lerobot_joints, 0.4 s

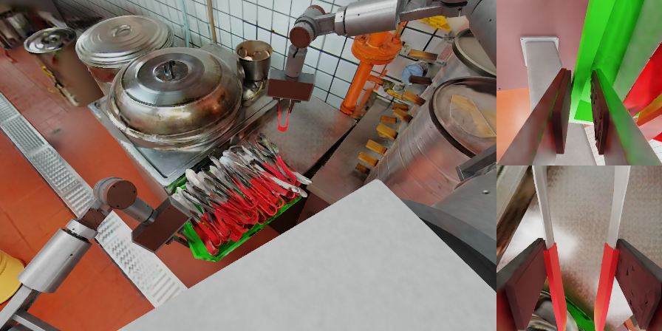R joints 6 56 -32 -66 99 61 69, 588 -492 150, 15 -7 -99, -62 -79 -4, 42. L joints -116 -97 146 -75 -51 90 -63, 351 20 -3, -41 -37 -83, 18 -93 33, 12. Torso joints 140. Base. Head -30 56. Camera 53 -30 764, 50 -28 -82, -49 -87 0
{"right_j1.pos": 5.6, "right_j2.pos": 55.9, "right_j3.pos": -31.8, "right_j4.pos": -65.8, "right_j5.pos": 98.6, "right_j6.pos": 60.6, "right_j7.pos": 68.9, "right_grip.pos": 49, "left_j1.pos": -115.7, "left_j2.pos": -96.9, "left_j3.pos": 145.9, "left_j4.pos": -74.8, "left_j5.pos": -50.9, "left_j6.pos": 89.6, "left_j7.pos": -63.5, "left_grip.pos": 15, "t1.pos": 140.0, "forward.pos": 0.0, "left.pos": 0.0, "turn_left.pos": 0.0, "pan.pos": -29.9, "tilt.pos": 55.9}

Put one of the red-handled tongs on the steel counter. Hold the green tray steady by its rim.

{"right_j1.pos": -2.3, "right_j2.pos": 57.9, "right_j3.pos": -29.1, "right_j4.pos": -45.6, "right_j5.pos": 102.5, "right_j6.pos": 60.3, "right_j7.pos": 81.0, "right_grip.pos": 0, "left_j1.pos": -115.7, "left_j2.pos": -96.8, "left_j3.pos": 145.9, "left_j4.pos": -74.8, "left_j5.pos": -50.9, "left_j6.pos": 89.6, "left_j7.pos": -63.5, "left_grip.pos": 0, "t1.pos": 140.0, "forward.pos": -0.1, "left.pos": -0.1, "turn_left.pos": 0.0, "pan.pos": -29.9, "tilt.pos": 55.9}
